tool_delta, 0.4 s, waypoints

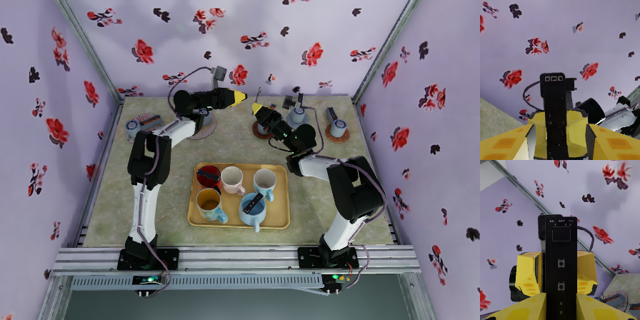R 57 645 580, -73 -33 60, 22 72 66, 19. L 12 627 607, 97 -22 -8, -22 -70 -68, 36. Camera 960, 1 86 51, 100 -1 0

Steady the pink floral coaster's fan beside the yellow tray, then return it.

R500500500500500500481 L497495494501500497501
